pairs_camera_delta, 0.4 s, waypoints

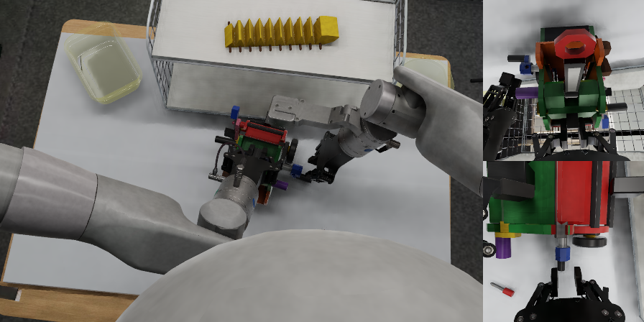R 128 10 1015, -34 31 89, 22 -89 40, 21. L 25 -11 942, 22 -41 88, -96 -27 11, 14. Camera 1021, 0 -32 -95

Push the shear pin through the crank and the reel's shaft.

R: position x=+0 y=+0 z=-1 rotation rx=-0.1 ry=-0.2 rz=+0.1 grip=+1 | L: position x=-6 y=-4 z=+0 rotation rx=+0.2 ry=+0.8 rz=+4.3 grip=-14
